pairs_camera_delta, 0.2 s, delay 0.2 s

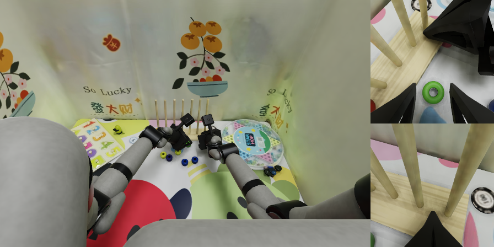R 80 52 853, -30 -19 93, 93 -25 25, 0. L 10 73 808, 60 23 77, 53 61 -59, 38. Base. Camera 667, 1 -70 -71

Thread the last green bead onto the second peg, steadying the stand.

R: position x=-1 y=-8 z=-3 rotation rx=+0.4 ry=+0.0 rz=+0.2 | L: position x=-2 y=+1 z=+2 rotation rx=+0.2 ry=+0.1 rz=+0.6 grip=+1 | base forward=+0 left=+0 turn_left=+0.0
